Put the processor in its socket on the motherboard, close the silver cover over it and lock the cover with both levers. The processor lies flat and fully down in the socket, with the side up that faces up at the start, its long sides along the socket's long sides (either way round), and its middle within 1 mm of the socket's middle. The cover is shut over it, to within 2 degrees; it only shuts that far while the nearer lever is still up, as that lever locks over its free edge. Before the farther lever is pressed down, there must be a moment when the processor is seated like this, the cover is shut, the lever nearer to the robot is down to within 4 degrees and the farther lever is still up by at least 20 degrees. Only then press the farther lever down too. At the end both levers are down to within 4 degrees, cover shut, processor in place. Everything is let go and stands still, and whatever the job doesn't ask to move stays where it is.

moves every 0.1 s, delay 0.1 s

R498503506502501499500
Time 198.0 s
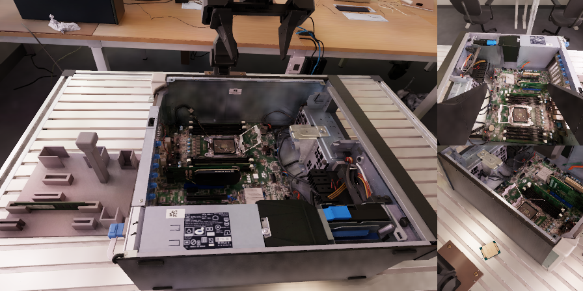C548 R520552347508566426401499488085

R497505512505503499500
R494511526510506498495
R491514537514508497495
R487521550518511495491
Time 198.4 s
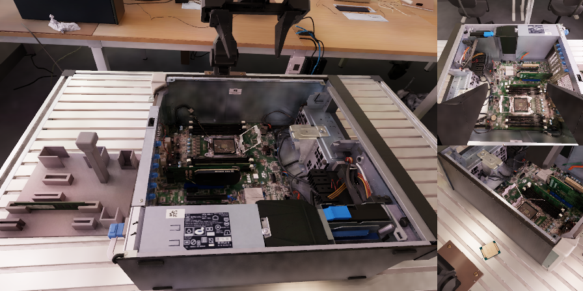C548 R518556357505575434400503495077

R486525557520513494500
R486529558520514494488
R487531556518514494500
R488539549515513498489
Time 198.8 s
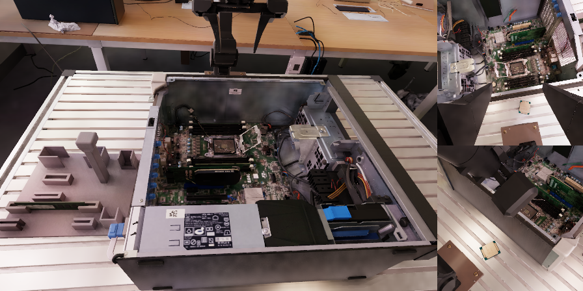C548 R512567380501590456402509516061

R489546543513512501500
R492553530511507503495
R494555521508504504500
R497559511505501504500
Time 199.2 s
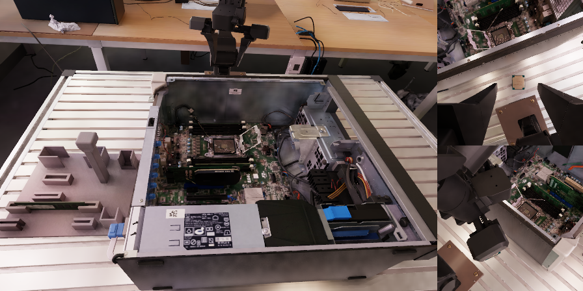C548 R508590394493596471404501528057

R498560506503500504500
R500552501
R500543500
R500529500499500499500
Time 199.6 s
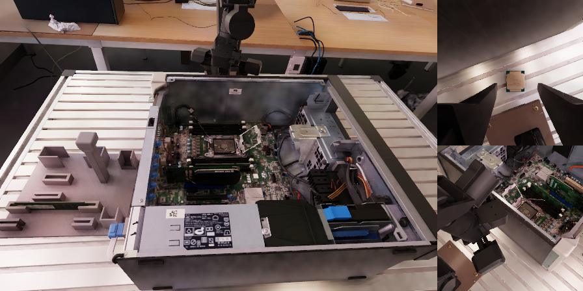C548 R508609396490596473404498529057

R500519500
R501508499
R500503500
R500500499
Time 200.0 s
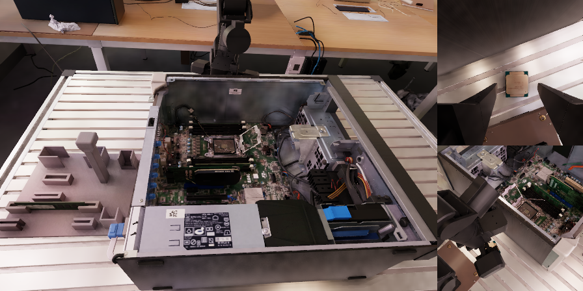C548 R508613396491596473404499529057

hold
hold
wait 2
R500505500
R500512501500499500500
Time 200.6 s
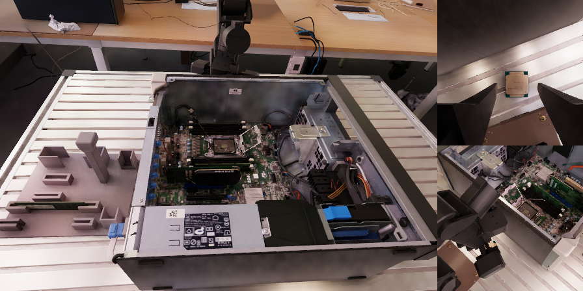C548 R508613396491596472404499529057

R500520502501498500500
R500523502
R500519501
R500514500
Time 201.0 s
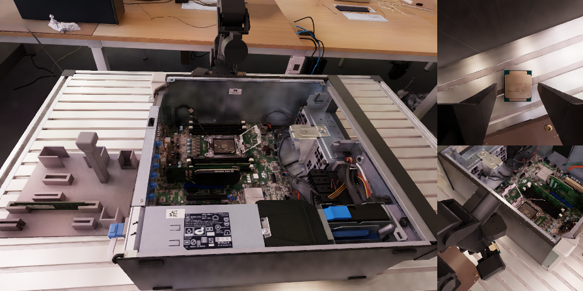C548 R508622397492596473404499527057

R500508500
R500504500
hold
hold
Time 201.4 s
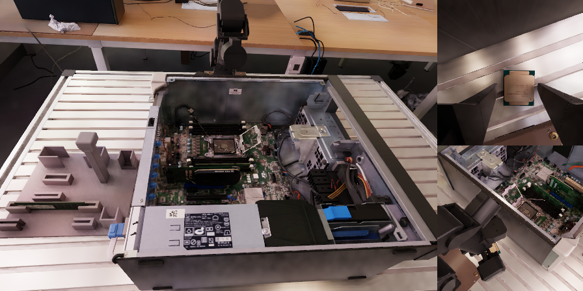C548 R508623397492596473404499527056

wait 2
R500501501
R500500500
R500500500501500499495
R500500500501500499495
R500500500500500500490
R500500500500500500490
R499500500500500500495
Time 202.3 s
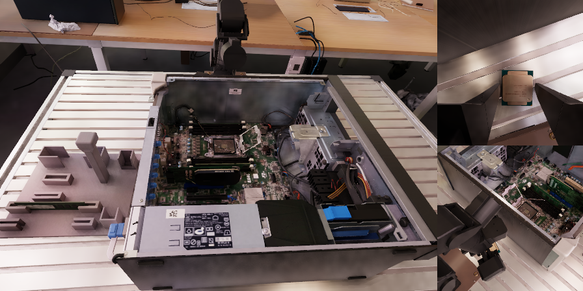C548 R508623397492596473404500526043

R499500501500500500490
R500500501500500500495
R500500500500500500495
R500498500500500500490
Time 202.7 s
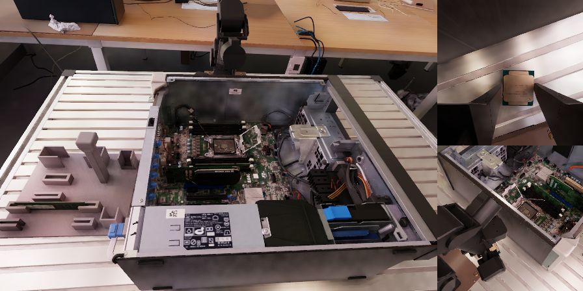C548 R508623397492596473404500527042

R500496500500499500495
R495493500500504500495
R490491502500508500495
R480491504500515499505
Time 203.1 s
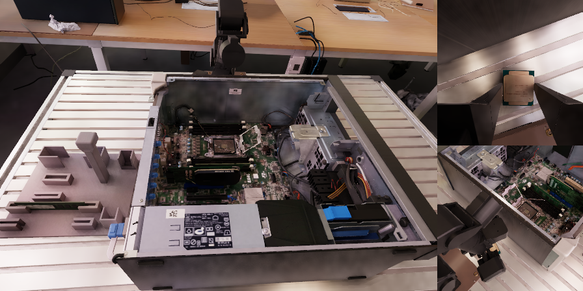C548 R505621397490596474406499534041

R471494505500521499500
R466497506500525499500
R465499506499527500500
R466501507500526500500
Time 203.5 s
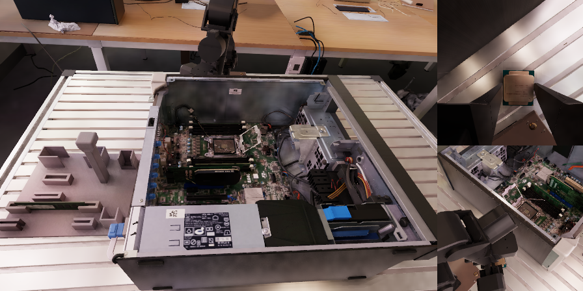C548 R494620400484596478420500560041

R467502506500525500500
R473503505500520500500
R479504503499515500500
R488505501499509500500
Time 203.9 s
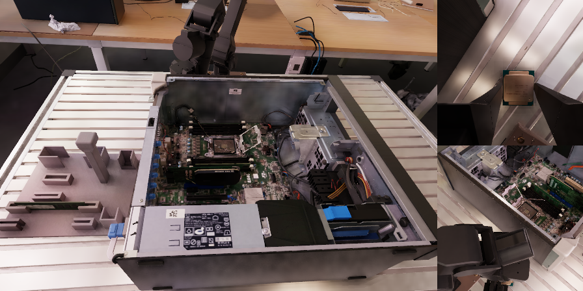C548 R483621402479596484440500580041

R494506500499505500500
R498505500
R499503500
hold
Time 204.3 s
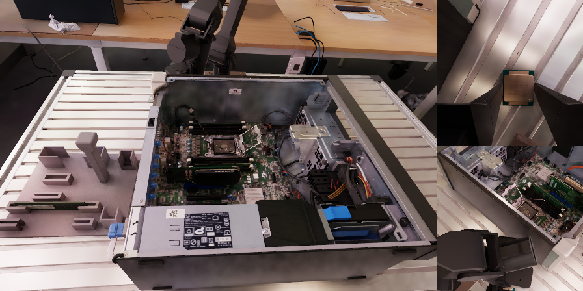C548 R482623402478596484444501583041

hold
R500500500500500500520
R500500500500500500520
R500500500500500500512
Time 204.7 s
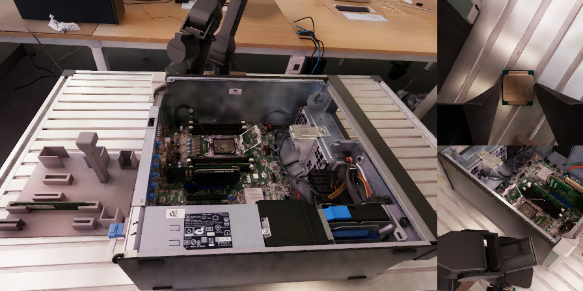C548 R482623402478596484444501583064

hold
hold
hold
hold
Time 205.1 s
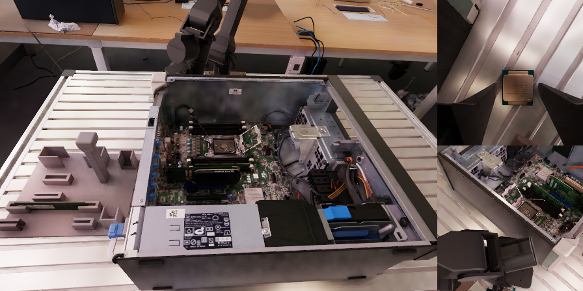C548 R482623402478596484444501583058

hold
R500497501501499500500
R500495501501497500500
R500493500502482500500
R500494499504467500500
R500495499505456500500
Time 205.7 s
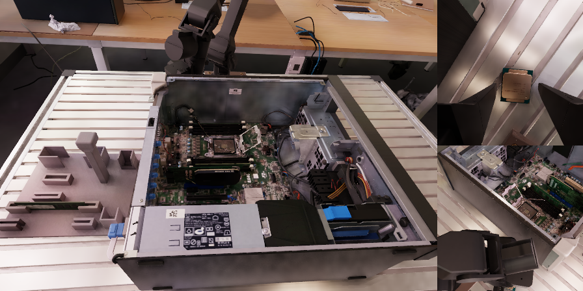C548 R482621402483597483426499568058

R500497499506452500500
R501498500506450500500
R501498500506448500500
R500498500507448500505
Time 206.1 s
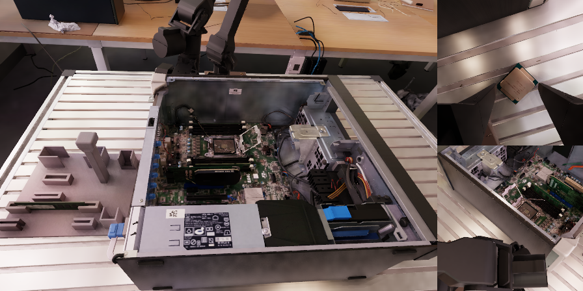C548 R483620403497599484400498505058

R500498500507448500505
R500499500505458500505
R500499500504469500500
R499499500502485500500
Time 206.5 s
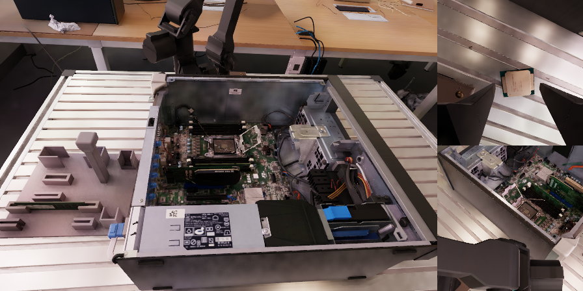C548 R483620403506599492415501448063

R499499500501495500500
hold
hold
hold
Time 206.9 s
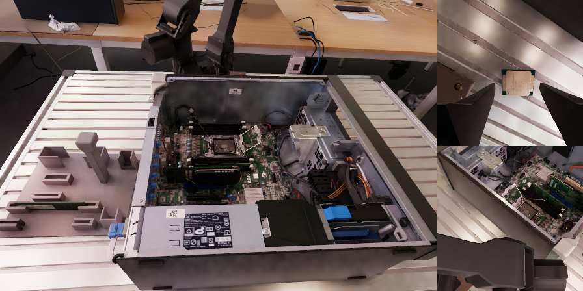C548 R482620403507600493417502444063

hold
R500503500499501501500
R500506499
R500509499
R500509499499501501500
R501507500
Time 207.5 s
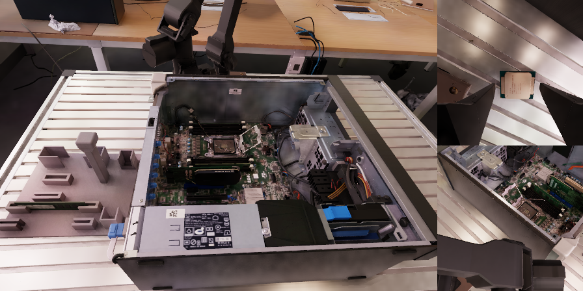C548 R482623402506600492417500445063

R501504500
hold
hold
hold
